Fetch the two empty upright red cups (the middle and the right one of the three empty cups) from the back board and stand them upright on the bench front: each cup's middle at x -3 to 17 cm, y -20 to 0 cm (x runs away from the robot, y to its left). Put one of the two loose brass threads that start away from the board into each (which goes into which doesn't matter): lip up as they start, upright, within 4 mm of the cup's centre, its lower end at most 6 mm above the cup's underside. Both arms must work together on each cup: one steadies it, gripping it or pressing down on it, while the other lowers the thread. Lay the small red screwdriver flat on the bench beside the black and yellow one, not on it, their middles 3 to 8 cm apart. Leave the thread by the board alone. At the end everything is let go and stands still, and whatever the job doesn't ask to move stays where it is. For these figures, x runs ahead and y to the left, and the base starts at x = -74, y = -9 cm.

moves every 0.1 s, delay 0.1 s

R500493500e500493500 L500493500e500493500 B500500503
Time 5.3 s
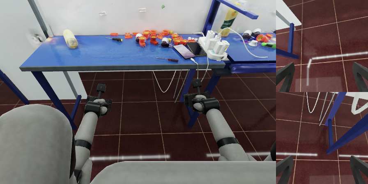C547 R583653384511563577598479503088e575603265 L444659379487568572597523496089e455603263

R501485500e500486499 L502489498e501486499
R501480500e500480499 L502483498e501481499
R500478500e500478499 L502481499e500479500
R500477499e500478499 L502480499e500478500
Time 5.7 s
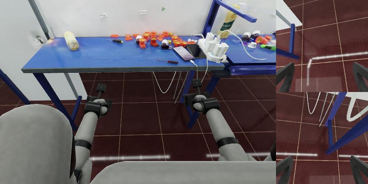C547 R585654385511563577598479503088e576605266 L446660380487568572597523496089e456605264

R500478499e500478499 L502480498e501478499
R501478500e500477500 L501480499e501478499
R501477500e501478500 L502480499e501478500
R500477500e500478500 L502480499e500478500
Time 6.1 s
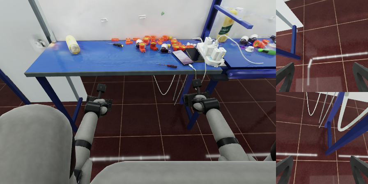C546 R584652388511563577598479502088e574604269 L445659383487568572597523496089e455604267

R501477499e500478499 L502480498e500478499
R501478499e500478499 L502480499e501478499
R501478500e500477500 L501480499e501478500
R501477500e501477500 L502480498e500478499
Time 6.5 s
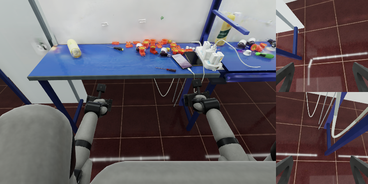C546 R586655385511563577598479502088e576606266 L447661380487568572597523496089e457606264

R500477500e501478500 L501480498e500478499
R501477499e500478499 L502480499e501478500
R501478499e500478499 L502480499e501478500
R501478499e500477500 L502480499e500478500
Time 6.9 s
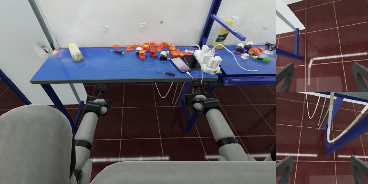C546 R583653381512563577598479502088e574605262 L445660377488568572597523496089e454605261

R501477500e501477500 L502480498e500478499
R501477500e501477500 L502480499e501478499
R501477500e500478500 L501480499e501478500
R500478499e500478499 L502480499e500478500
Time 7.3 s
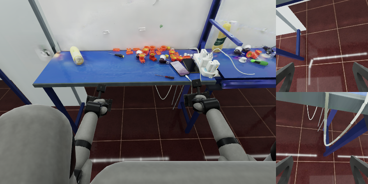C546 R585654389513563577598479501088e574606270 L447661387489568573597523494089e455605271

R501478499e500478499 L502480499e500478499
R501481500e501481500 L502483499e501481499
R501488500e501488500 L502490499e501488499
R501494499e500493500 L501497499e501493500
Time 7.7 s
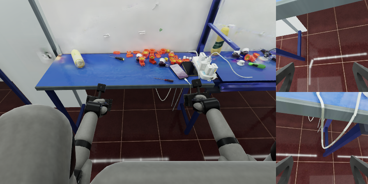C545 R586650389511562577598479502088e577601269 L448656384487568573597523496089e457601268

R501499498e500495499 L501501498e501495500
R501498499e499495500 L501501497e501495500
R501498499e499495500 L501501498e502495500
L501501498
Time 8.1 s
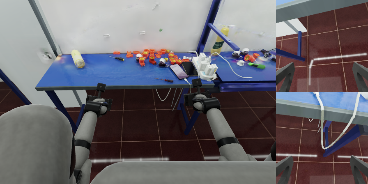C546 R581650386511562577598480502088e572602266 L442656381488568573597523496089e452601265

R501498500 L501501498
R501498500 L502501498
L502501498
R501499499 L502501499
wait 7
R498495498500497498500 L503495498499503500500
R496491497500494497500 L506491497498505499500
R491483494499489494489 L512482494497510498490
R488481490498485491489 L516477491496514498490
